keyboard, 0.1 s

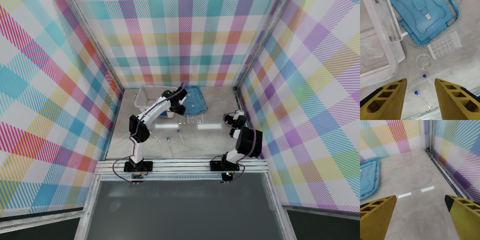R 412 877 542, 15 45 88, 97 13 -22, 93. L -22 773 528, 14 95 28, 91 -1 -42, 49. Camera 963, -1 86 51, 100 2 0

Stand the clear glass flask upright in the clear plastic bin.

L> d1 f13 s4 k1 j1 x1
